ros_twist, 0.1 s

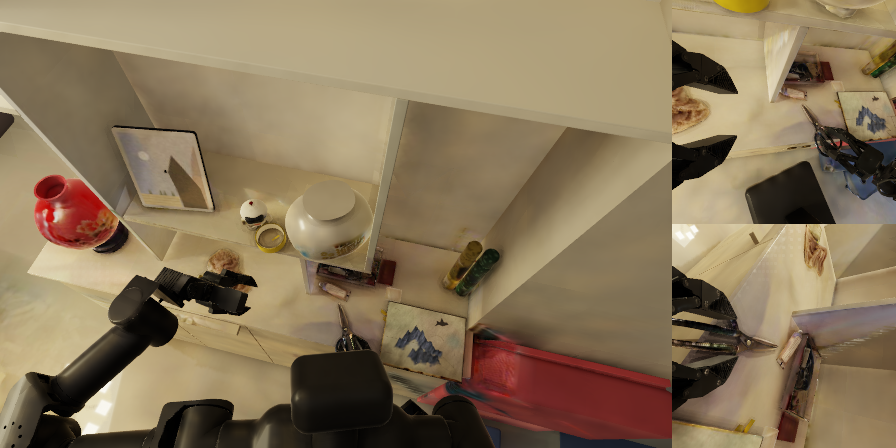R 280 -52 17, 82 33 -47, 37 -93 0, 48. L 359 225 255, 19 -42 -89, -90 29 -33, 55. Camera 12 -1 1268, 49 -1 -87, -2 -100 0

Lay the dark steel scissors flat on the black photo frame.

right_twist: {linear: {x: 0.000, y: 0.000, z: 0.000}, angular: {x: 0.00, y: 0.00, z: 0.00}}
right_gripper: {position: 0.044}
left_twist: {linear: {x: 0.000, y: 0.000, z: 0.000}, angular: {x: 0.00, y: 0.00, z: 0.00}}
left_gripper: {position: 0.055}
